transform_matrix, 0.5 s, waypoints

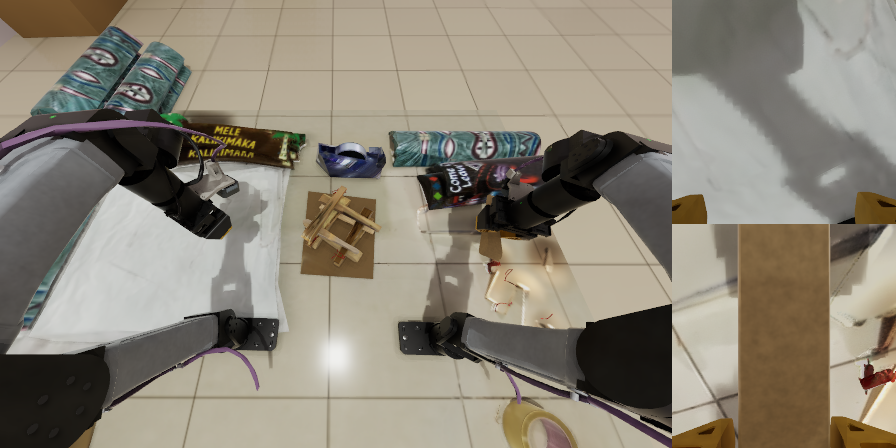R 243 -362 123, 2 -1 -100, -29 -96 0, 34. L 232 289 155, 0 0 -100, -50 -86 0, 55. Camera 60 6 563, 40 1 -92, 2 -100 0
right matrix: 0.957 -0.291 0.015 0.243 -0.291 -0.957 -0.007 -0.362 0.016 0.002 -1.000 0.123; gripper: 0.034
left matrix: 0.864 -0.503 -0.002 0.232 -0.503 -0.864 -0.001 0.289 -0.001 0.002 -1.000 0.155; gripper: 0.055

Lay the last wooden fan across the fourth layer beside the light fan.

right matrix: 0.888 -0.457 -0.051 0.234 -0.456 -0.890 0.023 -0.153 -0.056 0.003 -0.998 0.135; gripper: 0.028
